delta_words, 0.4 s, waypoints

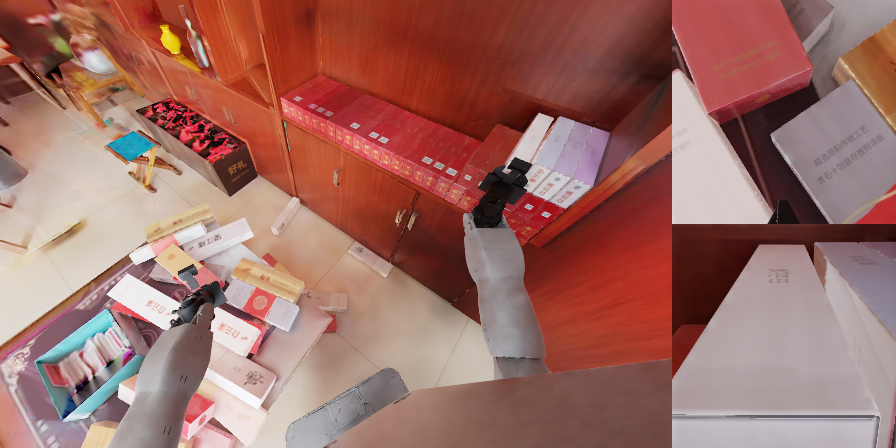R 512 518 547, 62 -8 78, 78 1 -62, 40. L -391 771 270, -33 80 51, 84 -1 55, 0. Base. Head -26 55. Camera 998, 0 82 57, 100 0 0

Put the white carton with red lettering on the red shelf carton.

R up 2 tipaway 0 open 15 L right 0 tipaway 0 B500500500 E500501
